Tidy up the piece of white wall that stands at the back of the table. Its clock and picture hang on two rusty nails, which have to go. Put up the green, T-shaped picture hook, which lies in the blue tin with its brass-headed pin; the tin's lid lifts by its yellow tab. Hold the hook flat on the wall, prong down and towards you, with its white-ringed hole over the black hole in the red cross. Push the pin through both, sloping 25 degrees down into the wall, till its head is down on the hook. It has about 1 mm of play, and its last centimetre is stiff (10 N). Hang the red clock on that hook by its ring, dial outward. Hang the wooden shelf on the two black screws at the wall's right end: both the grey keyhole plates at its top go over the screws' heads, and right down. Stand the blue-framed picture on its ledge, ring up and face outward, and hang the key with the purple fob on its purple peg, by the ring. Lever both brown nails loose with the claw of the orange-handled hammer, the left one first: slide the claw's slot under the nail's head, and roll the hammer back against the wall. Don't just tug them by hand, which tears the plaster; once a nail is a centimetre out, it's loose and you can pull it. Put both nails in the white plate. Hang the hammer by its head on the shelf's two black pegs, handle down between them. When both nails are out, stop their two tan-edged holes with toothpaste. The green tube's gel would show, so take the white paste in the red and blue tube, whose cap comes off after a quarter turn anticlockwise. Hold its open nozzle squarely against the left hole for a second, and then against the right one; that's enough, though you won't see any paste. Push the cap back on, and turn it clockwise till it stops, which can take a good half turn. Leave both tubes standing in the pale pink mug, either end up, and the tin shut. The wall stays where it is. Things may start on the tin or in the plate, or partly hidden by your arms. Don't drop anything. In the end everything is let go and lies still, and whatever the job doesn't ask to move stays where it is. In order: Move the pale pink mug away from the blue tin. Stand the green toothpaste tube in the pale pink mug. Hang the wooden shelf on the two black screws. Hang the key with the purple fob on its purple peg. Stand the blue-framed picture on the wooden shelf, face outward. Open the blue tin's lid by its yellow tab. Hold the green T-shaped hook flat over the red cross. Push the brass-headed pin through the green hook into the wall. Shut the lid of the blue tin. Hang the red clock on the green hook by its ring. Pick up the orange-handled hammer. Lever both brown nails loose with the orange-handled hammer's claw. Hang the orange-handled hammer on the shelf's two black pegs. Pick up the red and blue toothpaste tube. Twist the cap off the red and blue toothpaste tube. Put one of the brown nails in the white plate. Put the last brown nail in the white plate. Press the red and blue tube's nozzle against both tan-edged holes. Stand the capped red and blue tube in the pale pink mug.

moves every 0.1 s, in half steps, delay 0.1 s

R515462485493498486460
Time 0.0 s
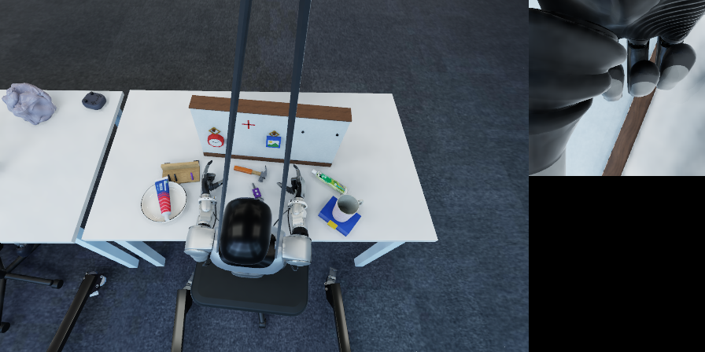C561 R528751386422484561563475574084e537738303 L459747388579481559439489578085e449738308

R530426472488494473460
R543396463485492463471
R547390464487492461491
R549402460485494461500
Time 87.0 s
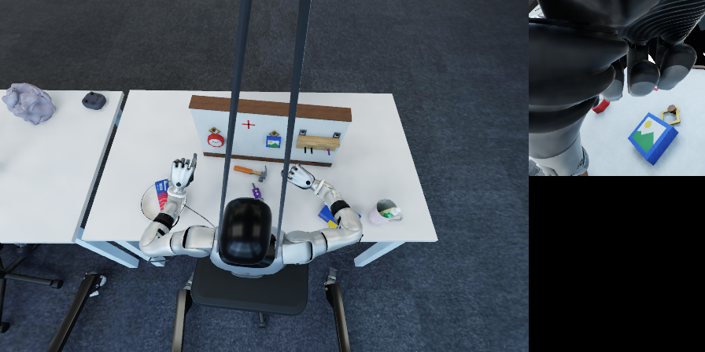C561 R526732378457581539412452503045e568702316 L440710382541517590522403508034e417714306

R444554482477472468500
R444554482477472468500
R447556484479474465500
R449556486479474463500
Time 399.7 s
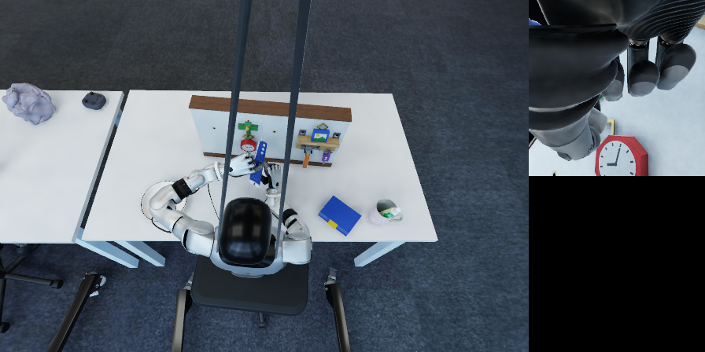C561 R499733389412485544536418544016e535731321 L500704374567559546572434481018e425703334

L538530521489496487490e539548517
L538526519491496487490
L529520518493496490490
L520518504496500496490
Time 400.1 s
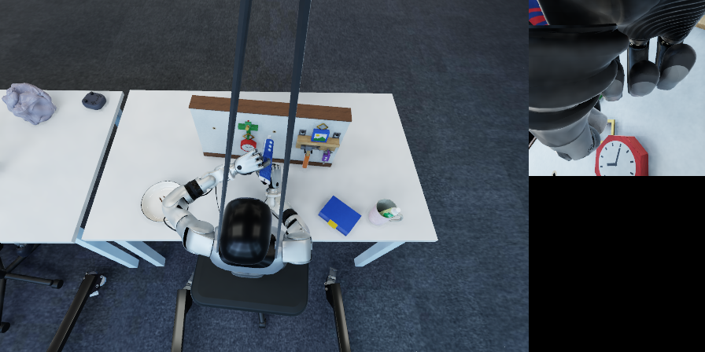C561 R499733389412485544536418544016e535731321 L505706379569555547567427487018e431709337

L516520503496504498490
L512516503
L516514503498506498490
L514514501496506500490
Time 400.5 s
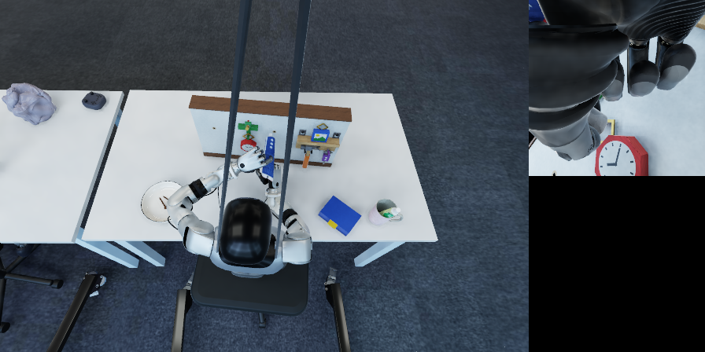C561 R499733389412485544536418544016e535731321 L507707383569554548565425490018e434711339

L516514499496506500490
L516512501496508500490
L518512497498508498490
L514512493498508500490
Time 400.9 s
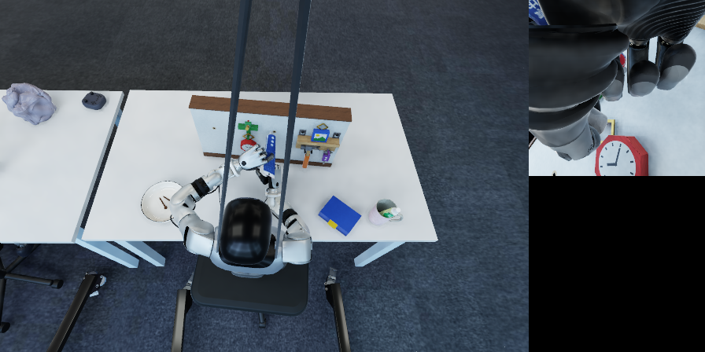C561 R499733389412485544536418544016e535731321 L508708386569554548565424491018e436711340

L511512487498508500490
L509510485498508500490
L511508483498508500490
L511508483498508500490
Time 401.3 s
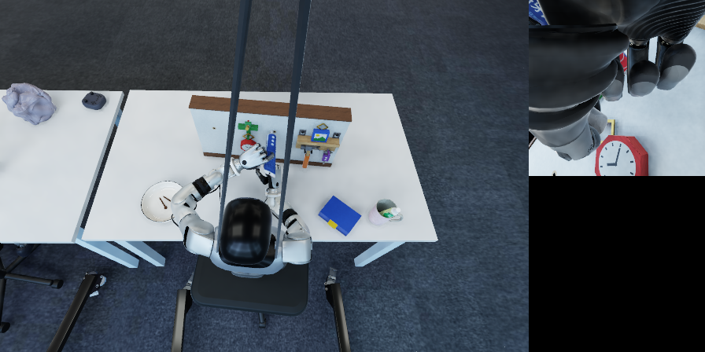C561 R499733389412485544536418544016e535731321 L508708386569554548565424491018e436711340

L511508483498508500490
L511508483498508500490
L511508483498508502490
L511508483498510502490
L511508483498510500490
L511508481498510500490
L509510483498508500490
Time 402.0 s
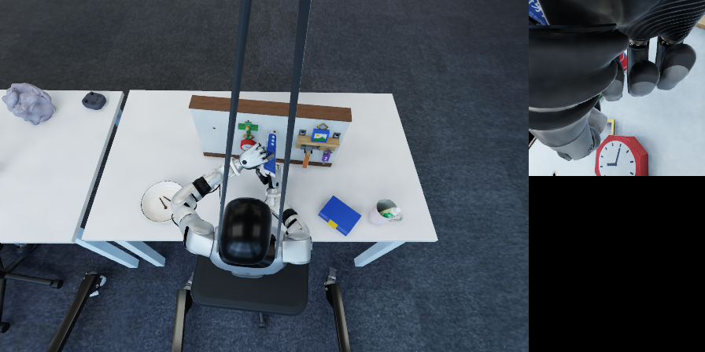C561 R499733389412485544536418544016e535731321 L508708386569554548565424491018e436711340

L511510481498508502490
L511510481498508500490
L511510481498508500490
L509510483498508500490
L509510483498508500490
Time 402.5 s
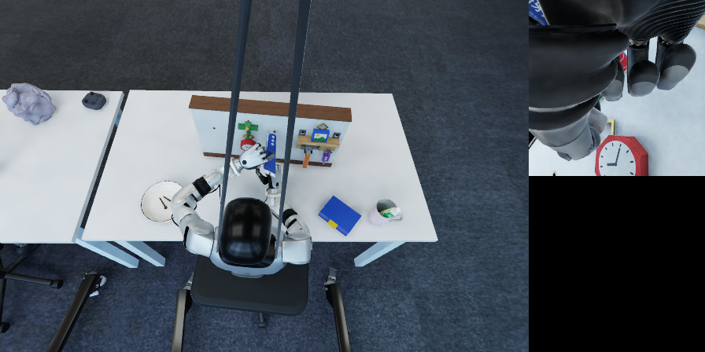C561 R499733389412485544536418544016e535731321 L508708386569554548565424491018e436711340

L511510483498510502490
L511510483498508502490
L509510483498508502490
L511510481498508500490
L511508481498510500490
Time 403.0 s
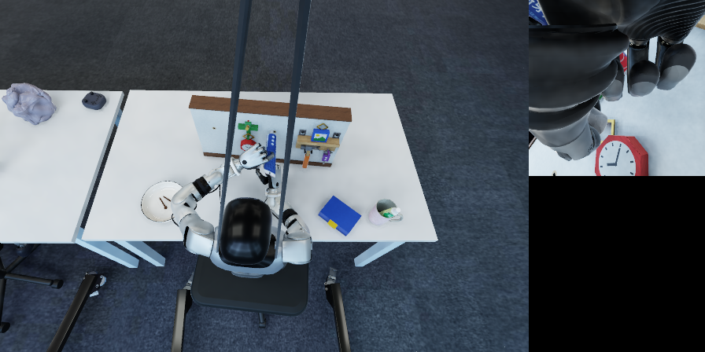C561 R499733389412485544536418544016e535731321 L508708386569554548565424491018e436711340

L509508483498508500490
L509510483498508500490
L509510483498508502490
L509510483498508500490
L509510483498508500490
L509508483498508500490
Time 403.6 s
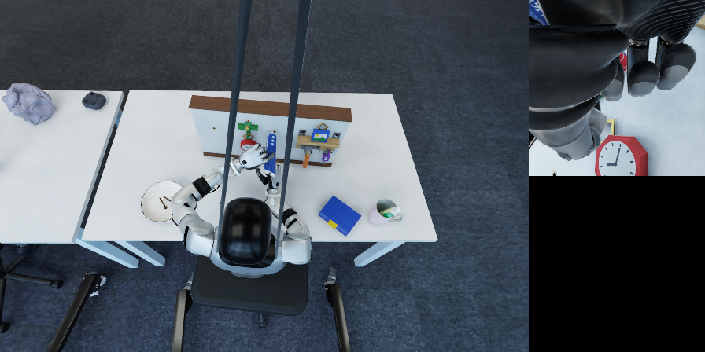C561 R499733389412485544536418544016e535731321 L508708386569554548565424491018e436711340

L509510483498508500490
L509510483498508502490
L509510483498508500490
L509510483498508500490
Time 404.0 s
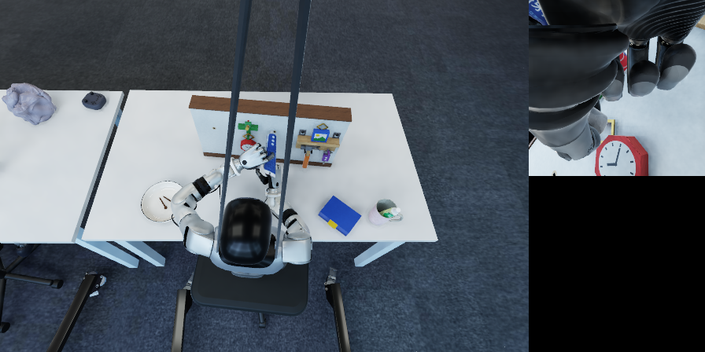C561 R499733389412485544536418544016e535731321 L508708386569554548565424491018e436711340

L509508483498508500490
L509508483498508500490
L509508483498508502490
L515512483498508502490
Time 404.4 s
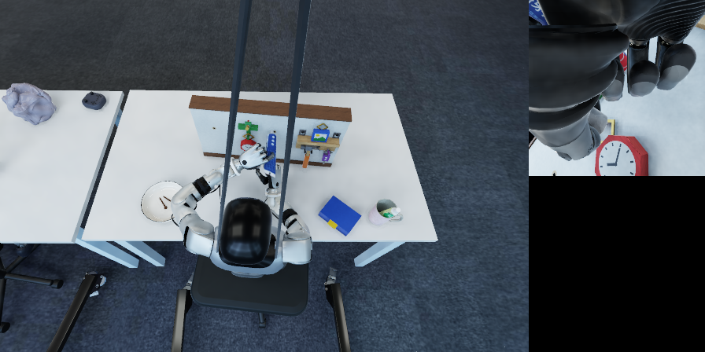C561 R499733389412485544536418544016e535731321 L508708386569554548565424491018e437711340

L521516484498508502490
L521516484498510500490
L519516489500508502490
L517514489500508502490
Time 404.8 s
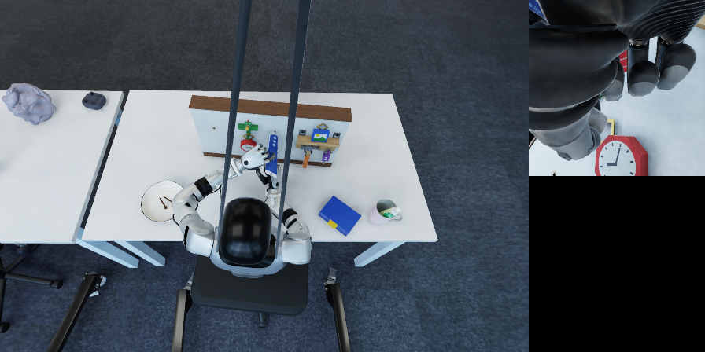C561 R499733389412485544536418544016e535731321 L510709386569554548565424492018e438712341

L517512491500508500490
L514510495498508500490
L512508493498508500490
L509508491498506502490
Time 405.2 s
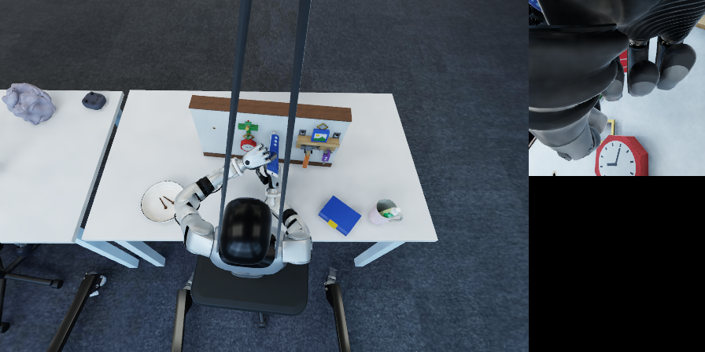C561 R499733389412485544536418544016e535731321 L511710387570554547564424490018e439712341

L507508491
L507508491
L507506491
L507506491
L505508492
L505508492
L505506492
L507506491
L505508492
L505508492
L505508492
L505506492
L505508492
L505506492
L505506492
L505506492
L505506492
L505506492
L505506492
L505504492
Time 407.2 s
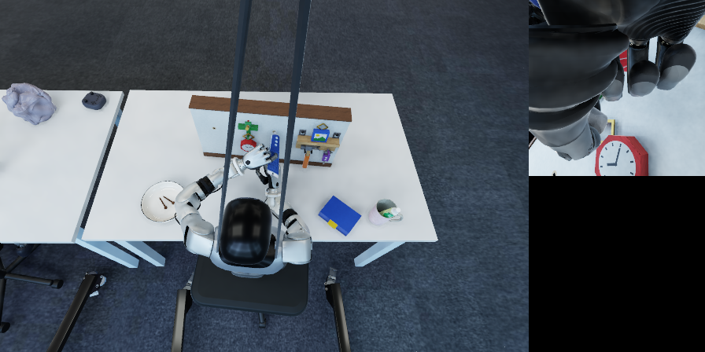C561 R499733389412485544536418544016e535731321 L512711387570554546565424491018e439712341

L503504492
L504502494
L502502496
L502502496
L502500496
hold
hold
L502500496
L502500496
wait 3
L496498500
L492494501
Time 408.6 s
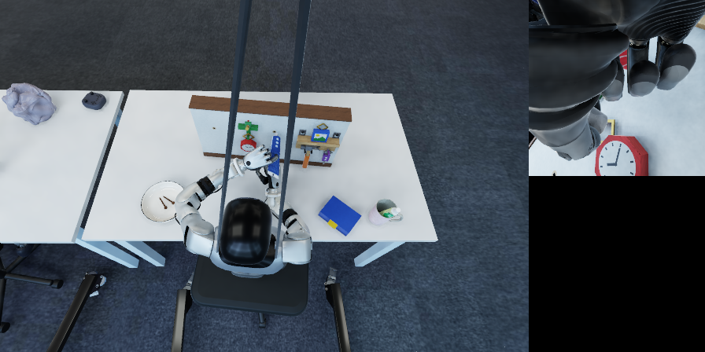C561 R499733389412485544536418544016e535731321 L512711386571555545565424490018e439712341

L488492505
L488488507
L493490511
L495492514
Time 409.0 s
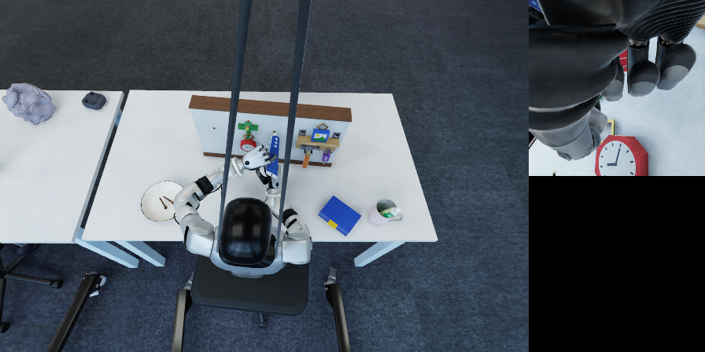C561 R499733389412485544536418544016e535731321 L511710386570555545566425489018e439711341

L499492512
L500494506
L498494506
L498494506
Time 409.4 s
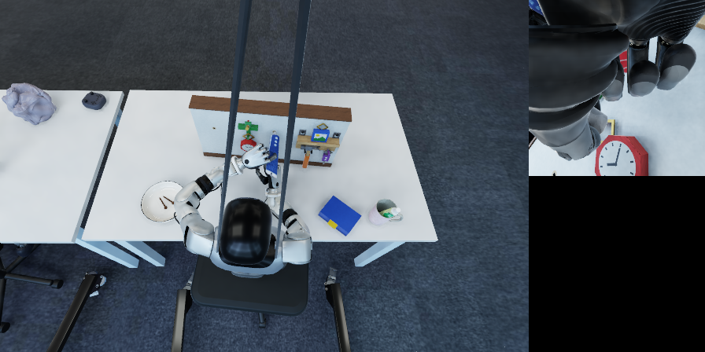C561 R499733389412485544536418544016e535731321 L511710387571555544565425489018e439711342

L498494506
L498492506
L498494506
L498494506
L498494506
L496492506
L496494506
L498494506
L498494504
L496494506
L496494504
L496494504
L496494504
L496494506
L496494506
L498494504
L498494504
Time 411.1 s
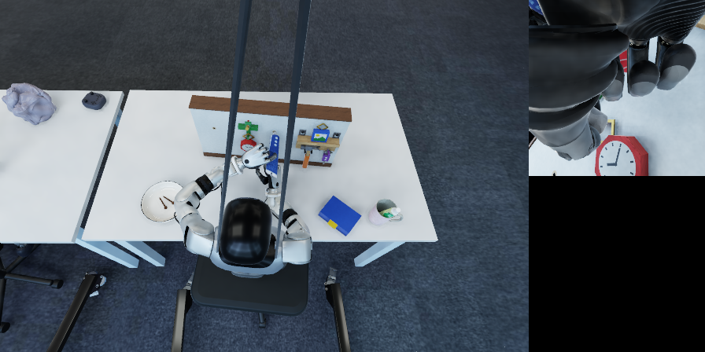C561 R499733389412485544536418544016e535731321 L511710387571555544565425489018e439711342

L498494504
L498494504
L496494504
L496496504
L496496504
L498496504
L498496504
L498496504
L498496504
L498496504
L496494502
L494492500
L492492503
L494494504
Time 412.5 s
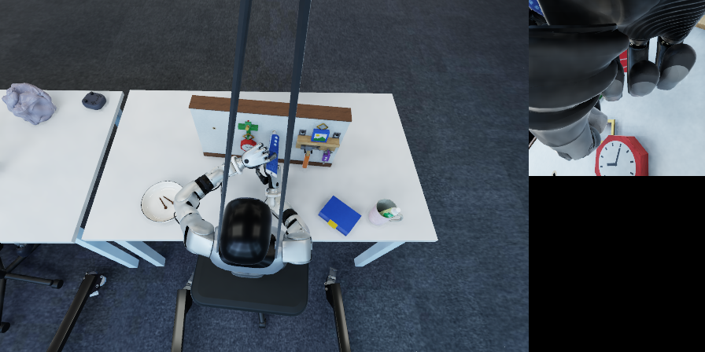C561 R499733389412485544536418544016e535731321 L510709387571555545565425490018e439711342

L496496504
L496498504
L496498504
L496498502
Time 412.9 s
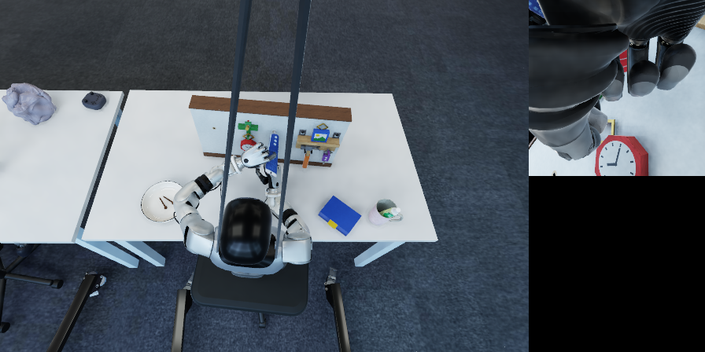C561 R499733389412485544536418544016e536732321 L510709387571555544565425489018e438710341

L496498502
L496498504
L496500504
L496500504
L496500504
L496500502
L496498504
L498498502
L496500502
L496500502
L496498504
L498500502
L496500502
L496500502
L498500502
L498500502
L498500502
L498500502
R500470500 L493496486
R500440500 L488496469
R502424500 L489496459
R502448500 L482486445492506495490
R502476500 L466472444485506491490
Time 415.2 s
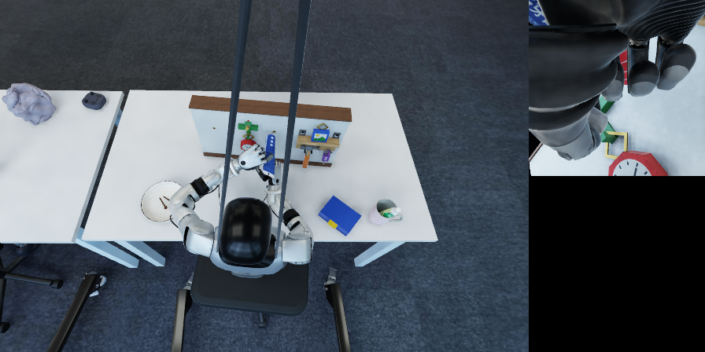C561 R498723389411485543536418544016e538732319 L507707383570554547565424492018e433710338

R504496500 L469474456487506493490
R504500502 L471470456483506491490
R504500502 L462470455479504488490
L454472455477504488490
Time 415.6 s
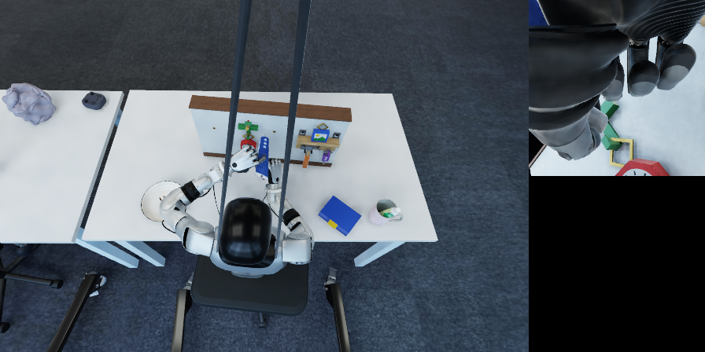C561 R498722389411485544536418544016e538732319 L498701378571555544561421500018e426709333

L460474445473504482490
L461478437466504480490
L474500428462502479490
L493510430464502479490
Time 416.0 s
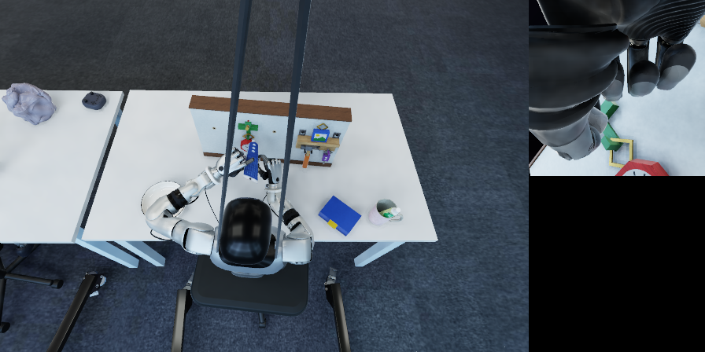C561 R498722389411485544536418544016e538732319 L490698370576554536552416516018e419706324

L506514447475504484490
L511518461483504489490
L516526469485504493490e507532483
L518532469485504493490e509536483
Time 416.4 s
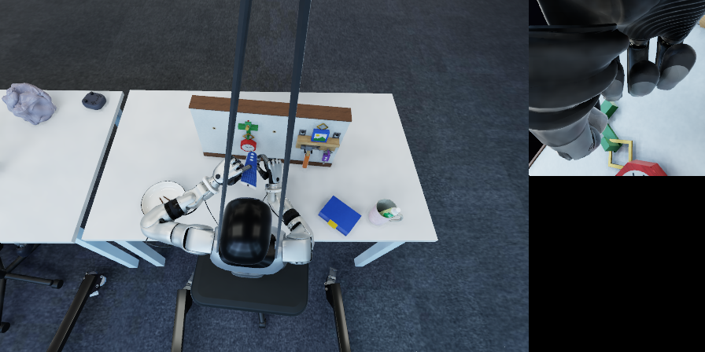C561 R498722389412485544536418544016e538732319 L491700364581551530544414528018e417708319

L516528473490504497490
L512522475494504498490
L514524475492504499490
L514524475492506499490
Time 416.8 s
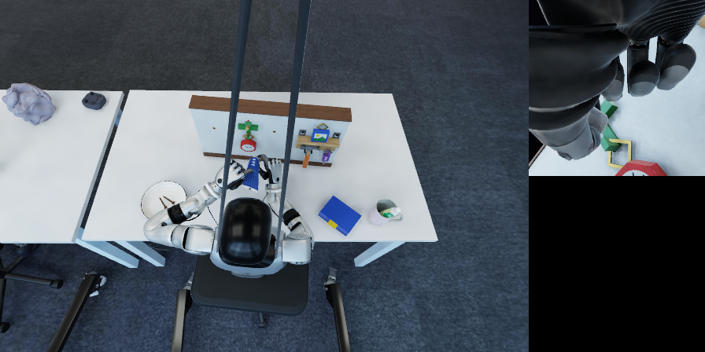C561 R498722389412485544536418544016e538732319 L492703361582550528541415532018e418712317

L514524475492506499490
L514524475494506498490
L512518477496506498490
L511512481498506500490
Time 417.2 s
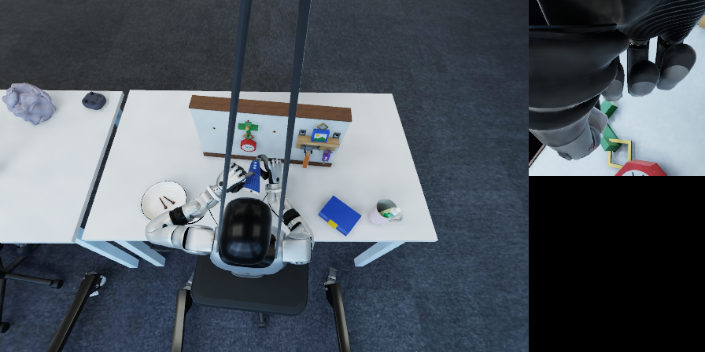C561 R498722389412485544536418544016e538732319 L493705360582550527540415535018e419714317

L509510483498506500490
L509510483498506500490
L509510483498506500490
L507510483498508500490
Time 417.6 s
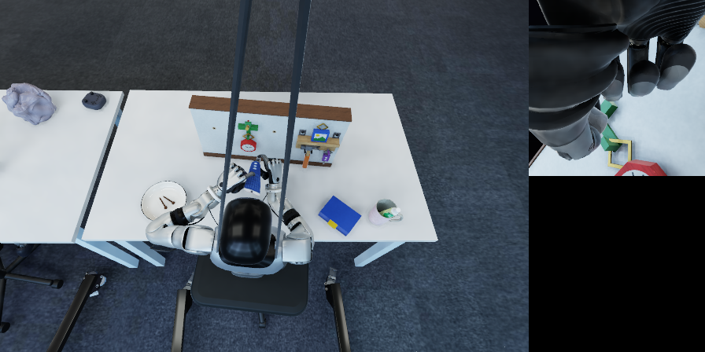C561 R498722389412485544536418544016e538732319 L493705360582549528539415535018e419714316

L507510483498508500490
L507510483498508500490
L507510483496506500490
L507510483496506500490
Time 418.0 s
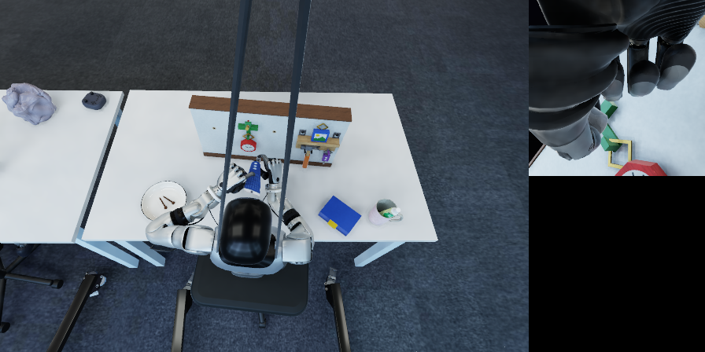C561 R498722389412485544536418544016e538732319 L493705360582549528539415535018e419714316

L507510483496506500490
L507508483498506500490
L507508485498506500490
L507510483498506500490
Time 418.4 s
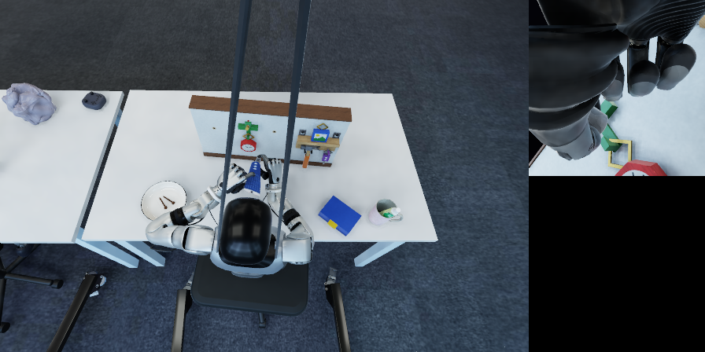C561 R498722389412485544536418544016e538732319 L493705360582550528539415535018e419714316

L507510485498506500490
L507510485498506500490
L507508483498508500490
L507508483498508500490
L507508485498508500490
L507508485498506500490
L507508485498506500490
L507508485498506500490
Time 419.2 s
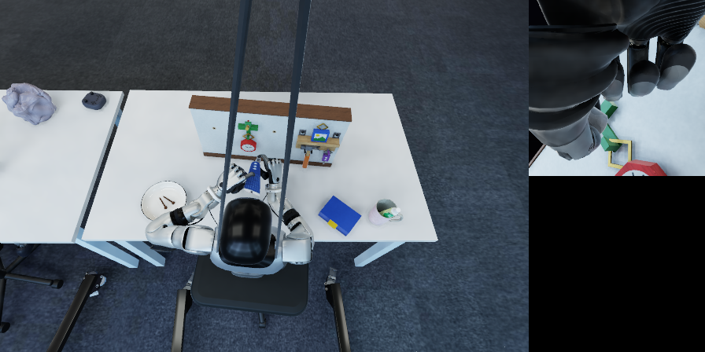C561 R498722389412485544536418544016e538732319 L493705360582550527540415535018e419714316

L509508483498508500490
L509508483498508500490
L509508483498508500490
L507508485496506500490
L507508485498506500490
L507508485498506500490
L507508487498506500490
L505508488
L505508488
L505506490
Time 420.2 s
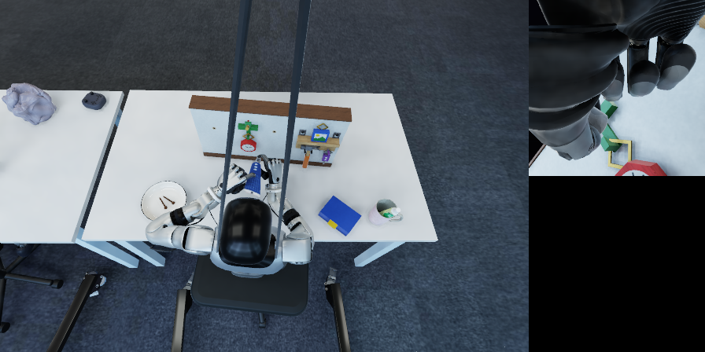C561 R498722389412485544536418544016e538732319 L493705359583550527540415535018e419714316

L503506490
L503508490
L505508490
L505506490
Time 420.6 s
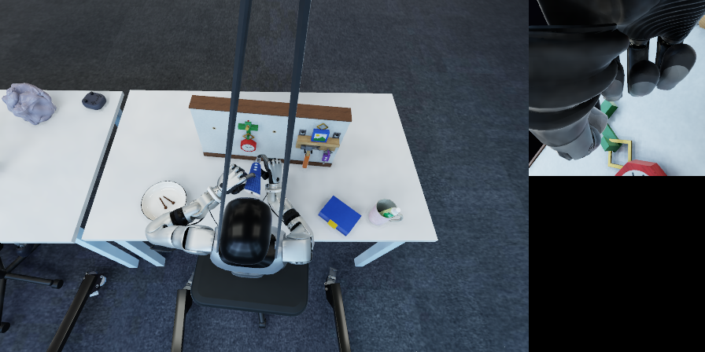C561 R498722389412485544536418544016e538732319 L493705359582550527540415535018e419714316

L505506490
L505506490
L505506490
L505506490
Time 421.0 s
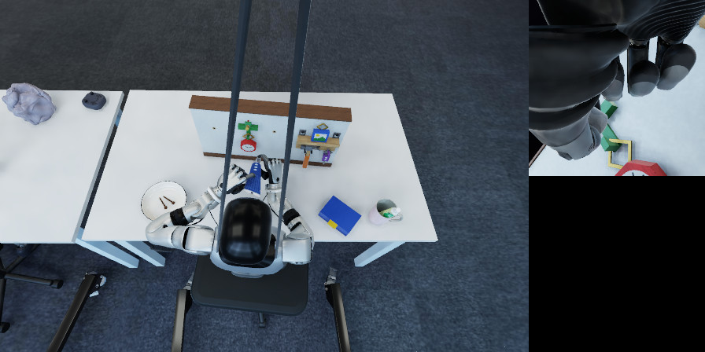C561 R498722389412485544536418544016e538732319 L493705359583550526540415535018e419714316

L503506492
L502504494
hold
hold
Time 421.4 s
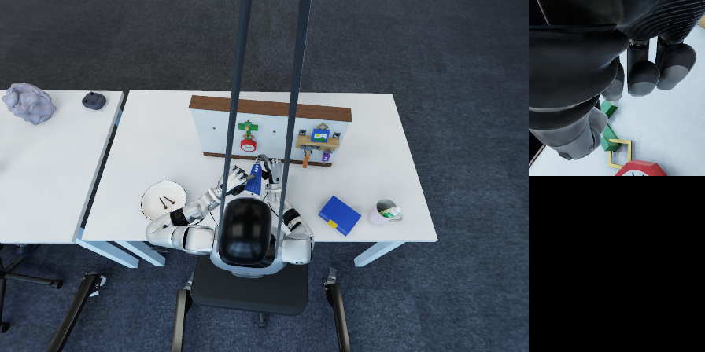C561 R498722389412485544536418544016e538732319 L494706358583550525541415535018e419714316

hold
R496500494 L498500504503506510490
R491502491 L499498510506510522490
R491500493 L497496510504508520490
R494500494 L498498506501504508490
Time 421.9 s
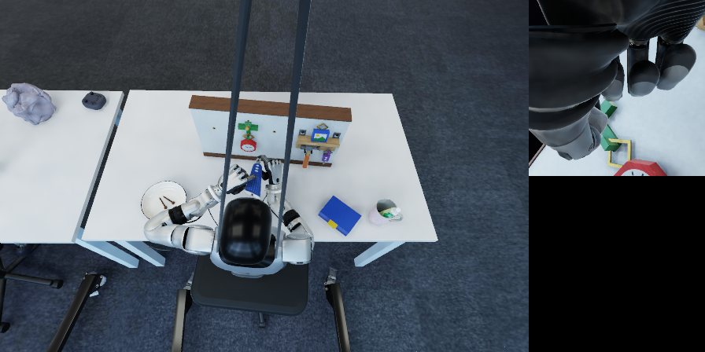C561 R498723389412485545537418544016e538733318 L494705359579557523550418529018e418712317

R496498496 L498500504
R496498498 L498498504
R496500498 L498498504
R496500498 L498496502
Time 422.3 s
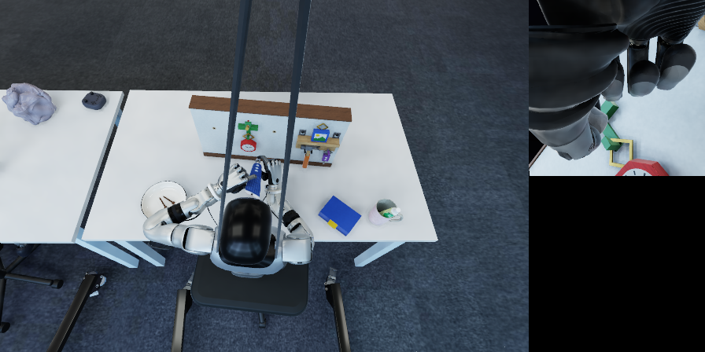C561 R498723388412485545537418544016e538733318 L494706359579558522551419529018e418711318

R496500498 L498498504
R496500498 L498498504
R496500498 L498498504
R496500498 L498498504
L498498502
L500496502
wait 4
R498498498 L498500504498500502490
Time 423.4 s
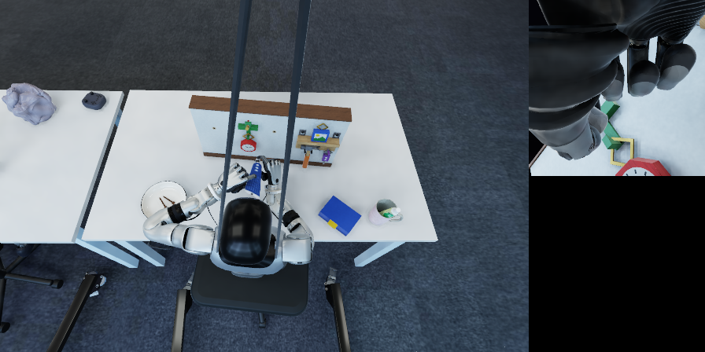C561 R498723388412485544536418544016e538733318 L494706359579557522551419529018e418711318

R500496494 L498502506498500504490
R499496492 L499504508
R499496492 L499506508
R500496494 L499508508
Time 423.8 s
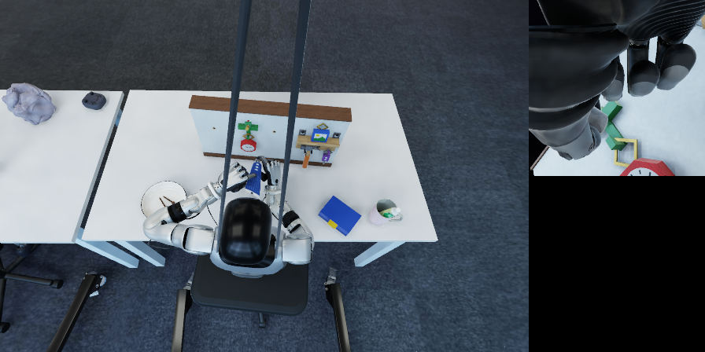C561 R497722387412484544537418544016e538733317 L494706360578558522552420529018e418710319

R499496492 L499508508
R501498492 L501508510
R499498492 L501504510
R501498492 L501504508
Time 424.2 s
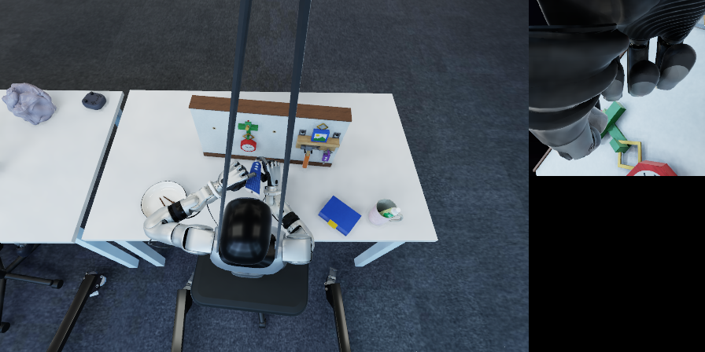C561 R497721386412484544537418544016e539734316 L494707361578559522552420530018e418711319

R499498492 L501504508
R501498492 L501504508
R499498492 L501504510
R497498492 L499504508
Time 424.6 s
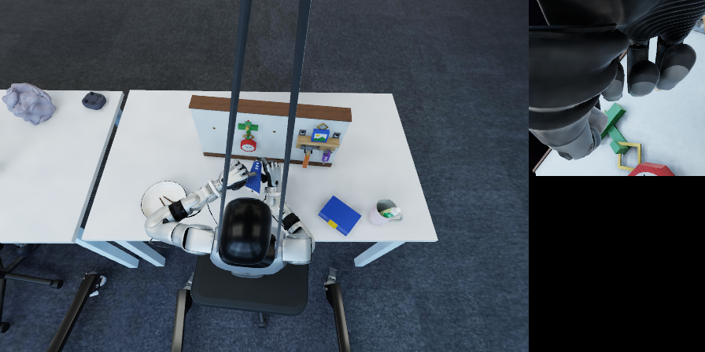C561 R498721385412485545537418544016e539734315 L494708362578559521553420530018e419711320

R495496492 L497502508
R493496492 L497500508
R493496492 L497500508
R494496494502494502490 L497502508
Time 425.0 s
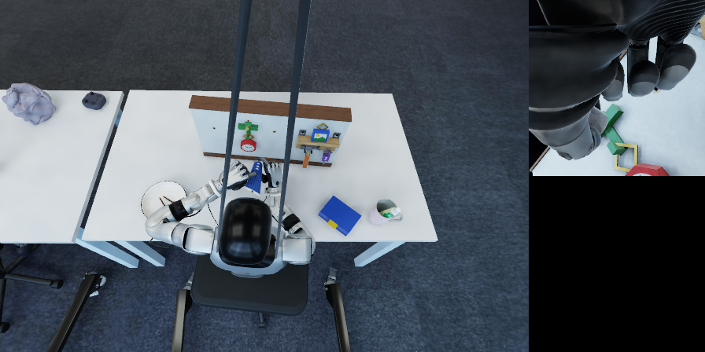C561 R498721385413486546537418544016e539734314 L494708362578559520553420529018e419711320

R494496494 L497502508
R494496494 L497500508
R492496495 L497500508
R492496495 L497500508
